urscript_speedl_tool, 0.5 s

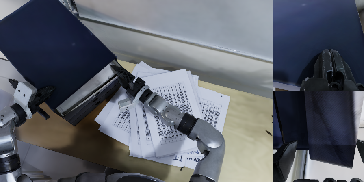R -61 730 298, -76 1 65, -1 -100 0, 81. L -261 691 233, 57 43 70, 76 3 -64, 0. Camera 957, 0 95 31, 100 0 0

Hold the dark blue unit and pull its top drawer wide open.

speedl(in_tool([0.001, 0.000, 0.014, -0.01, 0.00, -0.01]), a=5) # right
rq_move(0) # right
speedl(in_tool([0.000, 0.000, 0.001, 0.00, 0.00, 0.00]), a=5) # left
rq_move(255) # left
